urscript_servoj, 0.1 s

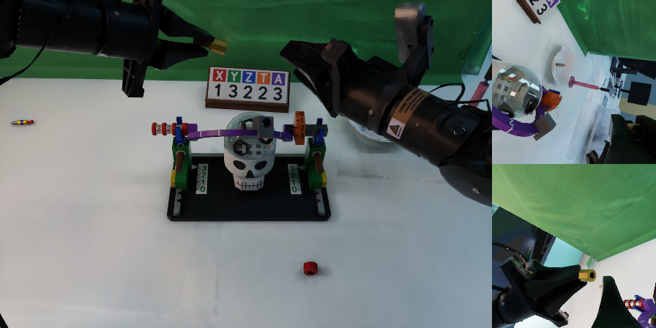R joints 23 95 -54 -34 -39 84, 424 -38 261, 73 68 -6, 33 -43 -84, 34. L joints -8 101 -82 -70 46 -8, 456 87 266, 51 -75 -42, 31 -30 90, 11. Camera 17 30 537, 67 -1 -75, 1 -100 3
servoj([0.3948, 1.6609, -0.9480, -0.5955, -0.6829, 1.4746]) # right
rq_move(168) # right
servoj([-0.1469, 1.7666, -1.4360, -1.2187, 0.7965, -0.1409]) # left
rq_move(228) # left

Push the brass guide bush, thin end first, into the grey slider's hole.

servoj([0.3679, 1.6699, -0.9272, -0.6601, -0.8389, 1.6074]) # right
rq_move(165) # right
servoj([-0.1771, 1.7128, -1.3741, -1.3393, 0.8240, -0.1833]) # left
rq_move(255) # left
